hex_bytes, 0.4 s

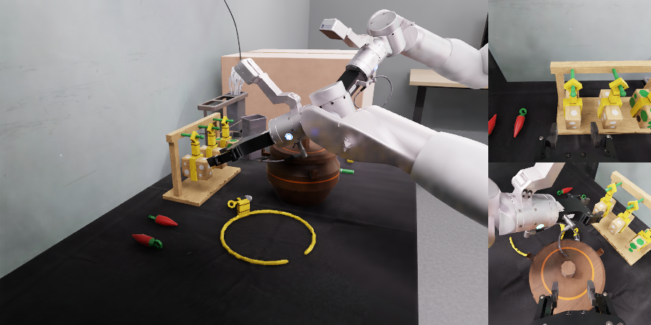R 160 194 743, -65 67 -37, -53 -5 85, 43. L -52 253 683, -82 45 37, 40 -2 91, 50. Camera 364, -1 37 93, 100 2 0

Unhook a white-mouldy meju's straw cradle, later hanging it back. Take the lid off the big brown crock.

8C77E885D8707B27FF66B8087FA80280580680A4EB
